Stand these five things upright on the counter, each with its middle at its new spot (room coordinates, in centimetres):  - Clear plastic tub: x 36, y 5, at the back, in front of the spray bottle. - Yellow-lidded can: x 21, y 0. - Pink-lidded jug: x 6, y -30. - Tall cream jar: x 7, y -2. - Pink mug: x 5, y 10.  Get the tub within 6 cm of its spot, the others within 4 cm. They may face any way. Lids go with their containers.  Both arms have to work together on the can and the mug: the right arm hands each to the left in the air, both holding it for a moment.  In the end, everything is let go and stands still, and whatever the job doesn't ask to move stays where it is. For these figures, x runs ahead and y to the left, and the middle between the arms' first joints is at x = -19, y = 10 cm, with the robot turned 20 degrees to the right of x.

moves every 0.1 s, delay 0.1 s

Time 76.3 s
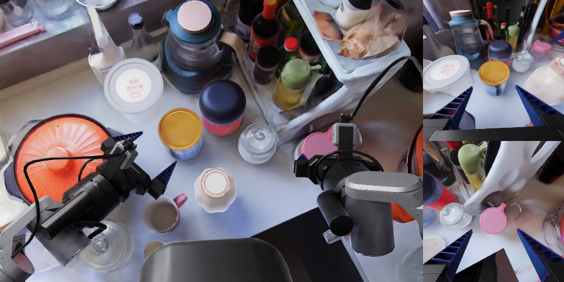C574 R563730305502582557600500496103e608628248 L469731311560544567574500433103e384693215

hold
hold
hold
hold
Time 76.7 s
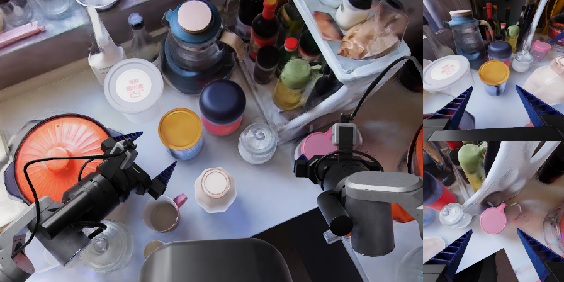C574 R563730305502582557600500496103e608628248 L469731311560544567574500433103e384693215

done
